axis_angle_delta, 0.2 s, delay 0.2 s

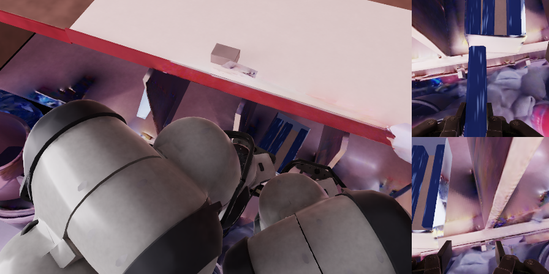R 486 -108 93, 50 -15 -85, -23 -97 4, 60. L 418 78 144, 26 -7 -96, -21 -98 1, 29. Camera 43 58 1047, 48 16 -86, 33 -95 0

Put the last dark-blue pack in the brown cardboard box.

right position: -4.8 -12.1 3.2; rotation: 0.27 0.67 0.69 14.0; gripper: 6.0
left position: 11.0 -7.1 -2.2; rotation: 0.05 -1.00 -0.07 12.0; gripper: 0.0
